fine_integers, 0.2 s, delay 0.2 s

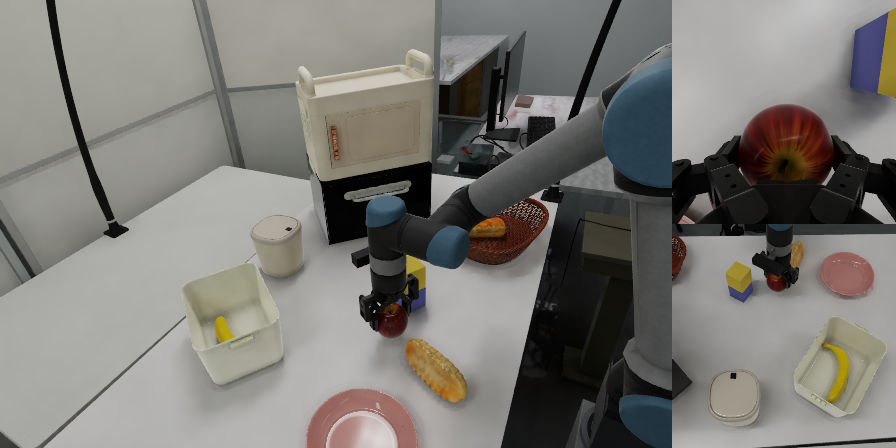R 498 88 66, 0 0 -100, -50 -87 0, 73. Camera 170 690 758, 51 -68 -53, -83 -55 -10
49840,8840,6592,30309,-8100,-32,7318

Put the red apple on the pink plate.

49980,8843,8562,30317,-8102,41,3339
